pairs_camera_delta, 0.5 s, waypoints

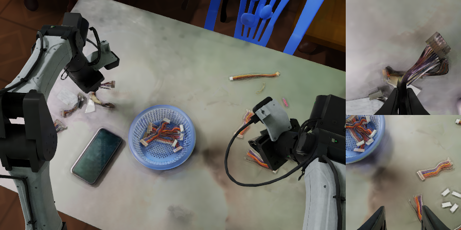R 198 55 729, -36 -6 93, 79 -55 27, 36. L -230 -83 920, 9 35 93, 68 67 -32, 9. Camera 872, 0 -42 -91

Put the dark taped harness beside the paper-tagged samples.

R: position x=+0 y=+0 z=+0 | L: position x=-28 y=-35 z=+31 rotation rx=+3.4 ry=+5.6 rz=+4.2 grip=-7
